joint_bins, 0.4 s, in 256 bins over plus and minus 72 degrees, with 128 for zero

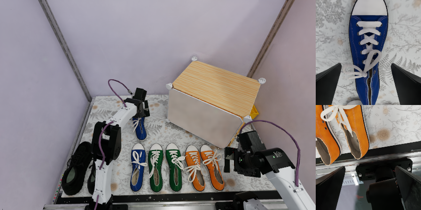R joints 10 49 54 -76 5 21, 130 -282 170, 33 -3 -94, -18 -98 -4, 86. L joints -18 125 105 -40 -16 -24, 501 181 95, 55 12 -83, 19 -98 -2, 86. Camera -110 64 894, 66 -1 -75, -2 -100 0

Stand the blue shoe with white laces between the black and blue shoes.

128 128 128 128 128 128 255 129 131 119 137 131 127 255
